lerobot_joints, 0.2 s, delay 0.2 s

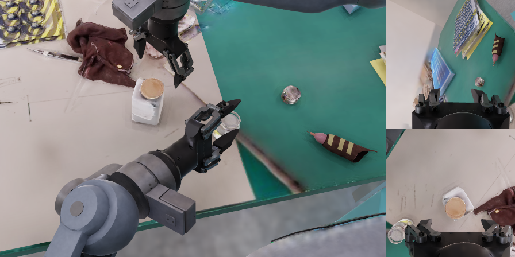R joints -147 -83 111 70 9 -27 -80, 510 69 141, 0 0 -100, 82 57 0, 90. L joints 74 -53 -13 -133 35 -9 35, 361 -30 201, 51 -82 -26, -46 -1 -89, 59. Camera 38 199 852, 43 -21 -88, -23 -97 12
{"right_j1.pos": -146.9, "right_j2.pos": -83.4, "right_j3.pos": 111.2, "right_j4.pos": 70.0, "right_j5.pos": 9.3, "right_j6.pos": -27.2, "right_j7.pos": -80.2, "right_grip.pos": 87, "left_j1.pos": 73.5, "left_j2.pos": -53.5, "left_j3.pos": -13.5, "left_j4.pos": -132.7, "left_j5.pos": 34.5, "left_j6.pos": -8.6, "left_j7.pos": 35.0, "left_grip.pos": 57}

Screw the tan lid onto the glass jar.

{"right_j1.pos": -149.8, "right_j2.pos": -85.3, "right_j3.pos": 109.5, "right_j4.pos": 69.5, "right_j5.pos": 9.1, "right_j6.pos": -28.5, "right_j7.pos": -76.9, "right_grip.pos": 87, "left_j1.pos": 73.5, "left_j2.pos": -53.5, "left_j3.pos": -13.5, "left_j4.pos": -132.7, "left_j5.pos": 34.5, "left_j6.pos": -8.6, "left_j7.pos": 35.0, "left_grip.pos": 58}
